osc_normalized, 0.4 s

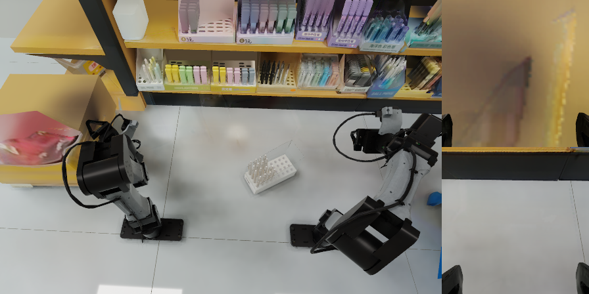R 278 -395 200, 75 4 -66, 5 -100 -1, 84. L 282 482 158, 57 82 2, 4 0 -100, 90. Camera -166 40 857, 50 3 -87, 5 -100 0

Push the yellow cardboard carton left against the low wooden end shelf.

[0.000, 0.000, 0.000, 0.000, 0.000, 0.000, -0.71, 0.018, 0.041, -0.014, -0.004, -0.001, 0.005, -0.84]
